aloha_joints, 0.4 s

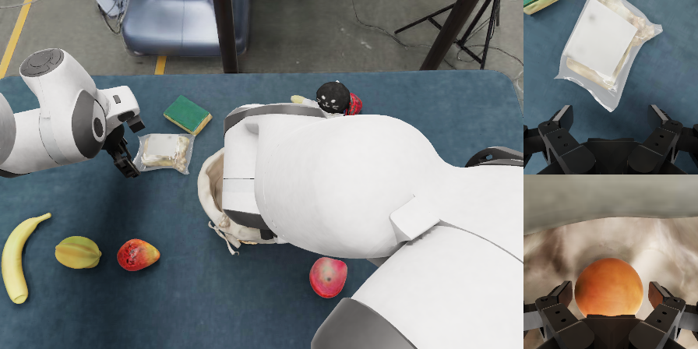R joints 34 17 2 -137 125 174 33, 429 6 64, 34 37 -87, -30 91 27, 85. L joints 14 19 -8 -133 -5 151 27, 515 293 61, -1 -8 -100, -88 -48 5, 85. Camera 118 -26 857, 41 2 -91, 1 -100 -1
[0.245, 0.338, -0.133, -2.321, -0.083, 2.636, 0.472, 1.00, 0.598, 0.292, 0.036, -2.394, 2.184, 3.033, 0.571, 1.00]

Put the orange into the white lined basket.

[0.244, 0.338, -0.133, -2.321, -0.083, 2.636, 0.472, 1.00, 0.603, 0.288, 0.036, -2.373, 2.213, 2.992, 0.557, 1.00]
